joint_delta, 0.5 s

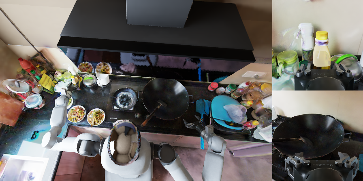R joints -142 49 110 122 54 -31 -50, 297 -453 286, 75 33 -58, 39 -92 -1, 102. L joints 71 -28 -30 -70 -58 8 16, 626 603 139, 94 -2 -34, -2 -100 0, 43. Camera -93 -42 1394, 47 2 -88, 8 -100 2

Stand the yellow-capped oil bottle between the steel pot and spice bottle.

L479479524532518478510459
